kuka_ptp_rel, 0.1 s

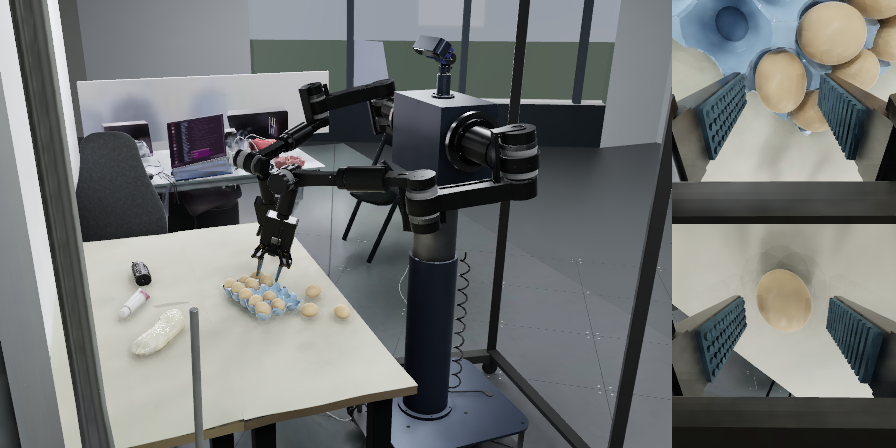R joints -13 80 -47 73 103 -23, 435 -311 46, -21 -36 -91, 87 -49 0, 56. L joints 9 106 -28 93 -66 73, 535 -48 62, 18 -25 -95, 87 -41 27, 50. Camera 941 1678 867, -32 -88 -34, -94 34 0

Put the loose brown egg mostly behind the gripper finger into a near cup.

R: PTP_REL {A1 1.65, A2 -1.23, A3 -1.67, A4 1.04, A5 1.30, A6 0.14}
R: GRIP(58.4)
L: PTP_REL {A1 -0.52, A2 -0.90, A3 -1.80, A4 0.43, A5 -1.37, A6 -2.77}
L: GRIP(52.0)
